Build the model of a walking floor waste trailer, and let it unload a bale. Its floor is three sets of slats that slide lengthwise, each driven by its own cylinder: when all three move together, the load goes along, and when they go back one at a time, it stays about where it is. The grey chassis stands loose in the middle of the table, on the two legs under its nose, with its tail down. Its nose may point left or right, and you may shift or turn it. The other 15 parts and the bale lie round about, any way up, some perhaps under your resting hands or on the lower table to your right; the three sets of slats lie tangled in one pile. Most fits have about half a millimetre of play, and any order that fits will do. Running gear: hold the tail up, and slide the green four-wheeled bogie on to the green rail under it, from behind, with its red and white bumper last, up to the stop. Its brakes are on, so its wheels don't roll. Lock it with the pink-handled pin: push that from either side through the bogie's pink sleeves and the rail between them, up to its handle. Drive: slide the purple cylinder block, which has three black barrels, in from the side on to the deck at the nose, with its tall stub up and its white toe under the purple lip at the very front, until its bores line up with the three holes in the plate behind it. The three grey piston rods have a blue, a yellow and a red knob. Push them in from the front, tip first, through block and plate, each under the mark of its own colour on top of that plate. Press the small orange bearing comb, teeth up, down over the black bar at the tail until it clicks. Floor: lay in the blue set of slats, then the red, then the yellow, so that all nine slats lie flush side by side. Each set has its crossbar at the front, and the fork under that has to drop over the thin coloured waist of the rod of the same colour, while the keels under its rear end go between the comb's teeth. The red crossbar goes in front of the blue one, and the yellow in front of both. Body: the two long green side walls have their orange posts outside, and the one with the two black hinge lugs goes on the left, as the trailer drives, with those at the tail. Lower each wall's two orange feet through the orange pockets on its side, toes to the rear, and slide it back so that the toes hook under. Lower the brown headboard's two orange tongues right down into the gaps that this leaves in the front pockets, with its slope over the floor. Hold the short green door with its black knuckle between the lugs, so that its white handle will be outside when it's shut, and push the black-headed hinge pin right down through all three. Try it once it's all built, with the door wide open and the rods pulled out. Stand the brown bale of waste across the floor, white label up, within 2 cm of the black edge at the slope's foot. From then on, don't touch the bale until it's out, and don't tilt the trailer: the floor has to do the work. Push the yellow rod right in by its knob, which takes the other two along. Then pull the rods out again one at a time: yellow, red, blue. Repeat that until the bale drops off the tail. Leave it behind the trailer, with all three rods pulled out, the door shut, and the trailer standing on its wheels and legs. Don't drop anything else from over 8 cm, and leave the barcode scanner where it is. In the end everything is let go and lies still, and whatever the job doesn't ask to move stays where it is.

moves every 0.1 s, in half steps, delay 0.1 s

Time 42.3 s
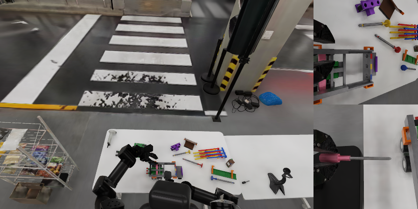C546 R515830326476597500597524494017e611760299 L512820392571570498499499400034e436756315

R489506512502494500490
R489506512
R489508510500496500490
R489508510500494500490
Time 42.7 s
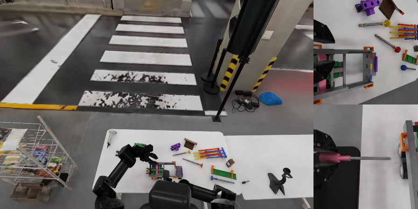C546 R513832328475597500597525497017e609759303 L512820392571570498499499400034e436756315

R493504507
R496502503
Re501494510
Re503494510
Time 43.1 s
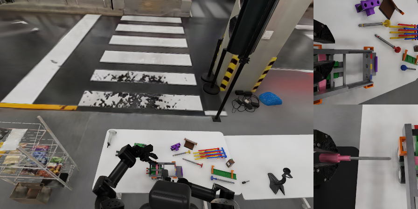C546 R512832329475597499597525499017e608759304 L512820392571570498499499400034e436756315

hold
hold
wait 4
L514516500
L526526500502498500500
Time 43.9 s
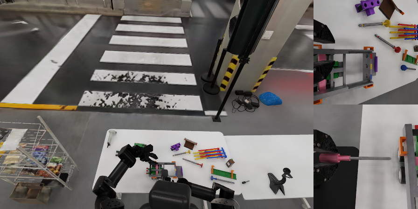C546 R512832329475597499597525499017e608759306 L512820393571570498499499400034e436756315

L528528496
L520524497
L516522498
L514516498
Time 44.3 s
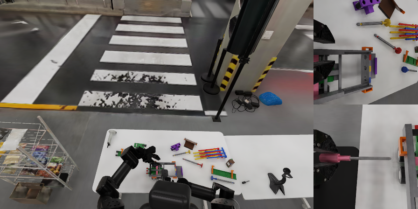C546 R512832329475597499597525499017e608759306 L517825392572570499500500400034e440757316

L506510499
L506508501
L506510501
L510512501
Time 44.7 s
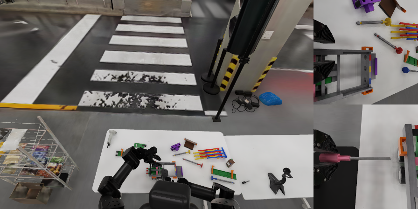C546 R512832329475597499597525499017e608759306 L519827392572570499500499400034e442757316

L508512499
L506508499
L502504500
hold
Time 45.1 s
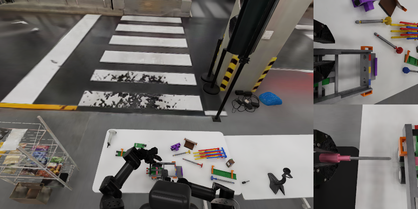C546 R512832329475597499597525499017e608759306 L521829392572570499500499400034e444758317

hold
hold
L500500500500500502466
L500500500500500502466
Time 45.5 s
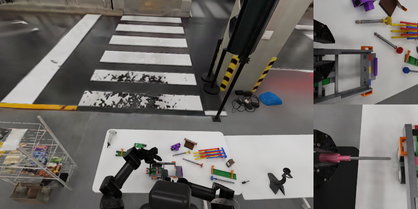C546 R512832329475597499597525499017e608759306 L521829392571570499500499400030e444758317

L500500500500500500476
L498500500500500500489
L498500500500500500489
L498500500500500500489
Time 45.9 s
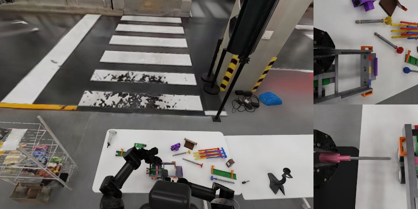C546 R512832329475597499597525499017e608759306 L521829392571570499500500400012e444758317

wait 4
R503506506
R503510510
R506514513
R504514512
R501512510502500500490
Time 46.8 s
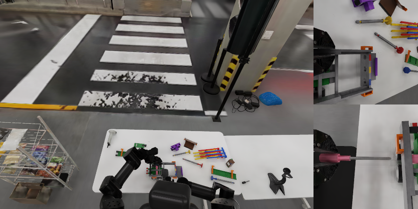C546 R512834331475597499597525499017e608758306 L521829392571570499499500400012e444758317

R499512508
R499510506
R499506504
hold
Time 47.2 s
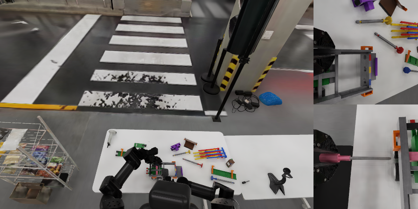C546 R513836333475597500597525499017e608758307 L521829392571570499499500400012e444758317

Re501494508
Re503494508
hold
hold
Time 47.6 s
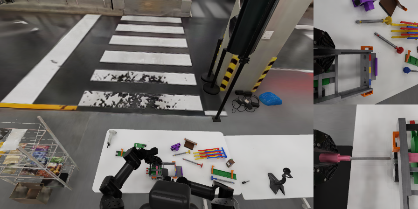C546 R512836333475597500597525500017e608758308 L521829392571570499499500400012e444758317

hold
R501500508
R500500514500500502490
R498500516
R498500516
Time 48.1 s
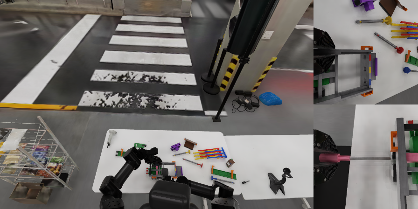C546 R512836334475597500597525500017e608757308 L521829392571570499499500400012e444758317

R498498518
R496498519
R496498513
R497498505
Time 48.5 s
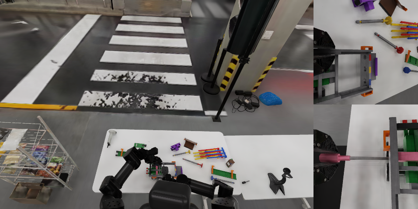C546 R513837337475597500597525500017e607757310 L521829392571570499499500400012e444758317

R496498501
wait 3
R496498503500500502490
R496498503
R498498500
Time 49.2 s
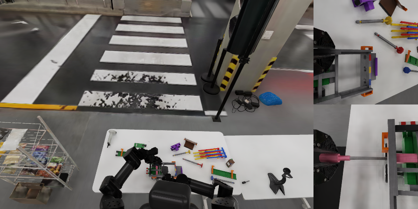C546 R512836337474597500597526500017e607757310 L521829392571570499499500400012e444758317

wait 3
R499500506
R500500512
R500500518
R500500518
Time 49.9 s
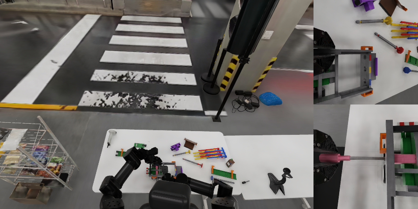C546 R512836339474597500597526500017e606757311 L521829392571570499499500400012e444758317

R500498518
R500498514
R500498516
R500498518
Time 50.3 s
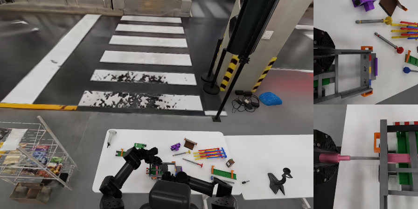C546 R512836341474597500597526500017e606756312 L521829392571570499499500400012e444758317

R499498520
R499498520
R501498520
R500498518
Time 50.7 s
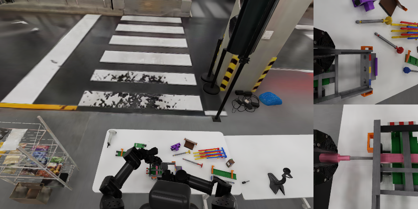C546 R512836344474597500597526500017e605756313 L521829392571570499499500400012e444758317

R500498518
R501498520
R501498520
R501498522
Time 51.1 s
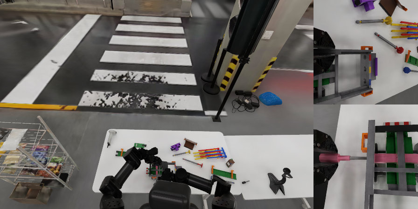C546 R512836346474597500597526500017e604755315 L521829392571570499499500400012e444758317

R501498522
R500498518
R500498518
R501498520
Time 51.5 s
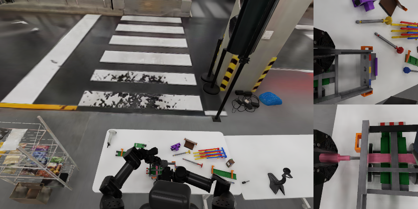C546 R512836349474597500597526500017e603754316 L521829392571570499499500400012e444758317

R501498522
R501498522
R501498520
R500498518
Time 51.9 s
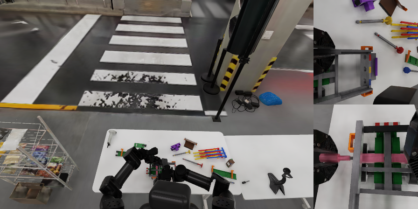C546 R512836352474597500597526500017e602754318 L521829392571570499499500400012e444758317

R500498518
R501498520
R501498524502502502490
R501498522
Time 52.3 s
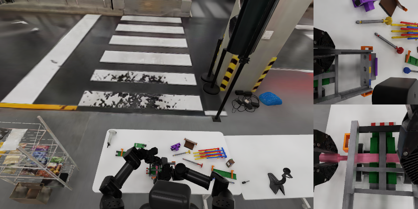C546 R512836354474596500596526500017e601753319 L521829392571570500500500400012e444758317

R501498522
R501496520
R502496514
R501496510
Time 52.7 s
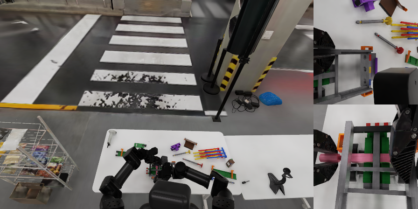C546 R512836357473596500596527500017e600753320 L521829392571570500500500400012e444758317

R501498508
R501498508
R501498508
R501498506
R501498506
R501498504
R501498504
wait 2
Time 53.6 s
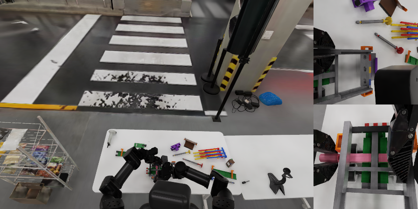C546 R512836358473596501596527499017e600752320 L521829392571570500500500400012e444758317

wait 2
R500498500500502500523 L502502500500500500523
R500498500500502500523 L500502500500500500523
R500500498498500500520 L500500500500500500520
R502508486496498501508 L500498500500500500508
R507486489 L478476501
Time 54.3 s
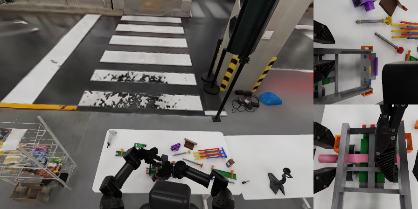C546 R512835359473596501596527499037e601752320 L521829392571570499499500400033e443758317

R513462490 L454456502
R514446498 L445440513501486504509
R512444502 L454436516499476504508
R506466501 L470440516499470504506
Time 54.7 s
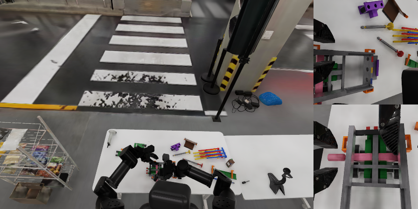C546 R514828358473596500596527499038e604751320 L512821393569572503506498400038e436757314

R500488500 L471450522499464506500
L476470519497462506500
L475486522497462506500
L474504520495462507500
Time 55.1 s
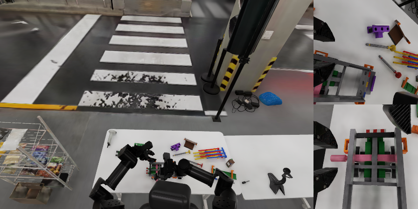C546 R515825358473596501596527499038e606750320 L506813398563576519532497405042e433758310

L474508520497462505500
L472512520497462506500
L472514520495462507500
L477512521495462505500
